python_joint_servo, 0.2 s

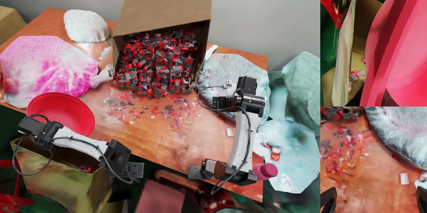R joints -13 76 99 -84 -6 -12, 272 -270 322, 49 0 -87, 2 -100 1, 98. L joints 74 74 78 -58 -2 0, 87 549 264, 13 58 -80, 96 -26 -3, 10. Camera -121 21 981, 49 2 -87, 4 -100 0
right.servo_j([-0.219, 1.329, 1.725, -1.469, -0.107, -0.208])
right.gripper.move(0.098)
left.servo_j([1.286, 1.287, 1.361, -1.004, -0.034, 0.006])
left.gripper.move(0.010)

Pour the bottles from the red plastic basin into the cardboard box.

left.servo_j([1.225, 1.327, 1.339, -1.071, 0.058, -0.137])
left.gripper.move(0.000)
